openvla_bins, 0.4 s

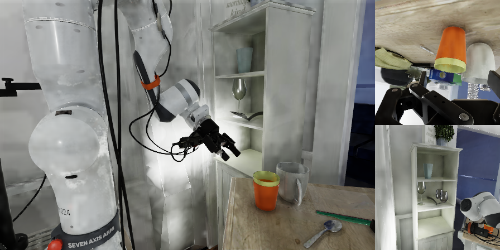R 159 112 646, 59 68 -43, 61 -4 79, 89. Camera 388, -5 -98 -20

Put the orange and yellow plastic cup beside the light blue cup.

134 138 124 130 152 109 255
